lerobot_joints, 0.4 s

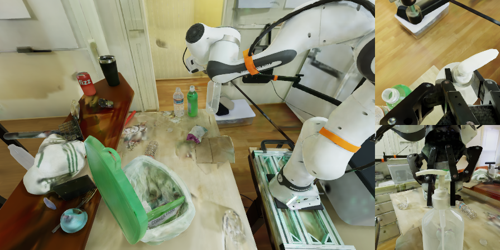R joints -21 -12 -9 -123 -45 106 -69, 340 -395 306, -33 -58 -75, -82 57 -8, 31. Camera 455 408 727, 2 -73 -68, -100 -3 0
{"j1.pos": -21.1, "j2.pos": -11.6, "j3.pos": -9.4, "j4.pos": -122.6, "j5.pos": -45.5, "j6.pos": 105.7, "j7.pos": -69.0, "grip.pos": 35}

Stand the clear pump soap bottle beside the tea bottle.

{"j1.pos": -23.3, "j2.pos": -4.7, "j3.pos": -13.0, "j4.pos": -120.8, "j5.pos": -46.6, "j6.pos": 115.3, "j7.pos": -72.5, "grip.pos": 0}
